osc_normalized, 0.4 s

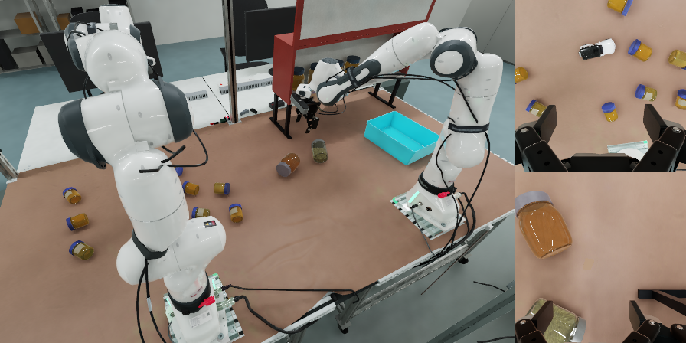R 535 -202 179, 14 16 -98, 99 3 15, 88. L 540 516 419, -5 7 -100, -24 -97 -6, 88. Camera -399 491 950, 66 -31 -69, -42 -91 1

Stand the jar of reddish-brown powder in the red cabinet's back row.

[-0.338, 0.583, -0.145, -0.217, 0.246, 0.421, -1.00, 0.000, 0.000, 0.000, 0.000, 0.000, 0.000, -1.00]
